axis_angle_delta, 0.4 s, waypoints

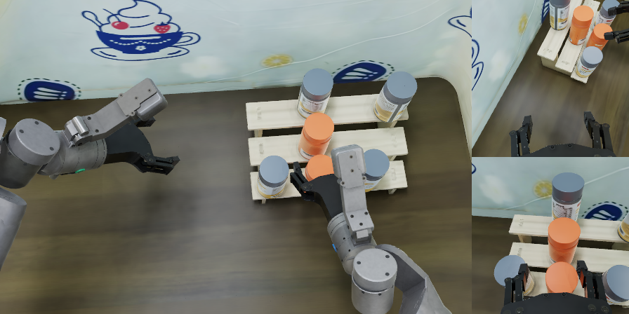R 458 -112 196, 86 14 -50, 15 -99 -1, 65. L 489 143 271, 31 -59 -74, -89 -46 0, 72. Camera 134 50 1177, 33 -2 -94, -7 -100 0

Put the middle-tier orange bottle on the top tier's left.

right position: 1.9 -2.0 0.5; rotation: -0.32 -0.32 0.89 1.1; gripper: 6.6
left position: 0.0 0.0 0.0; rotation: 0.40 -0.40 0.83 0.1; gripper: 7.2
